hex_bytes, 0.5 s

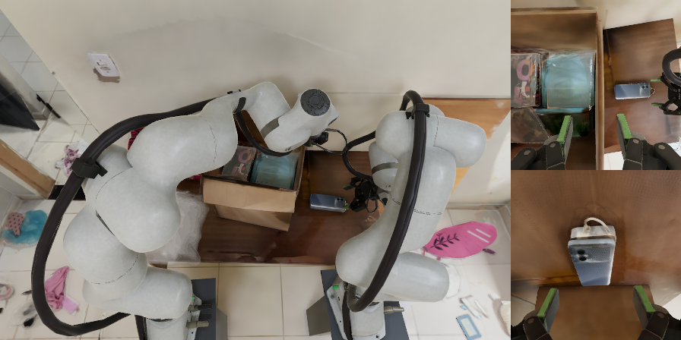R 363 1215 551, -57 82 8, -14 0 -99, 87. L 142 846 590, 5 94 34, 99 1 -15, 55. Camera 1304, -2 87 50, 100 2 0

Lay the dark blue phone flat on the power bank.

done
